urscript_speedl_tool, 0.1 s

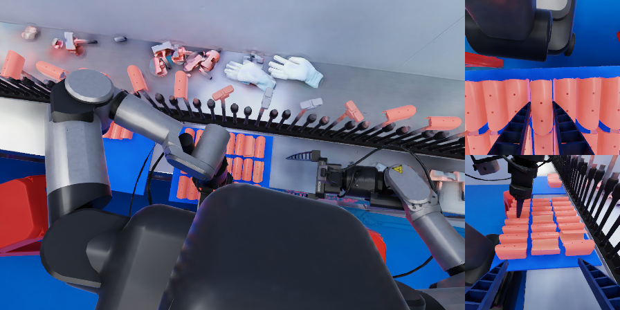R 176 764 79, -90 41 14, 15 0 99, 99. L -62 820 40, -3 97 -25, -99 0 11, 30. Camera 864, 0 98 18, 100 0 0

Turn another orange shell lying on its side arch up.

speedl(in_tool([0.000, 0.000, 0.000, 0.00, 0.00, 0.00]), a=5) # right
rq_move(5) # right
speedl(in_tool([-0.005, 0.001, 0.001, 0.00, 0.00, 0.00]), a=5) # left
rq_move(191) # left
